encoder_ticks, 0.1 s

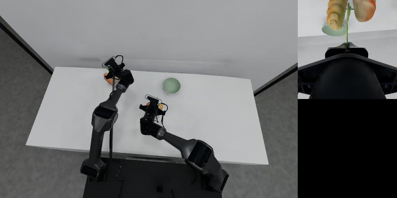R joints 55 123 -91 -58 59 101, 373 22 220, 75 -17 -64, 20 98 -2, 0. L joints -15 141 -117 68 59 -95, 599 330 222, 57 67 -48, -76 65 0, 1. Camera 51 44 1047, 39 2 -92, 7 -100 1
2671,3448,1017,1392,2723,3196,0,1882,3649,719,2824,2716,962,1

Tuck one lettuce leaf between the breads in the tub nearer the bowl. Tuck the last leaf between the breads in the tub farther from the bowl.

2670,3486,1056,1348,2671,3274,0,1883,3688,747,2862,2688,890,0
